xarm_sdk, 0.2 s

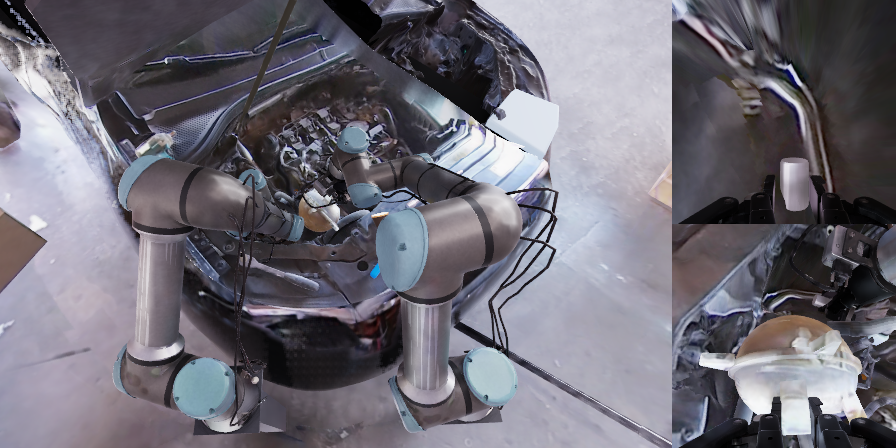R 569 25 73, 12 21 -97, 74 64 23, 24. L 571 227 -138, -2 -9 -100, -44 89 -7, 32. Camera -126 22 1090, 51 -1 -86, -4 -100 -1
right.set_servo_cartesian([568.6, 24.6, 73.1, 166.8, -4.7, 131.8])
right.set_gripper_position(234)
left.set_servo_cartesian([570.9, 226.9, -138.0, -175.9, -3.2, -154.0])
left.set_gripper_position(311)

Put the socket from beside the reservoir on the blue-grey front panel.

right.set_servo_cartesian([568.7, 24.2, 73.0, 166.8, -4.7, 131.9])
right.set_gripper_position(0)
left.set_servo_cartesian([570.9, 226.3, -146.3, -176.0, -3.2, -154.0])
left.set_gripper_position(279)
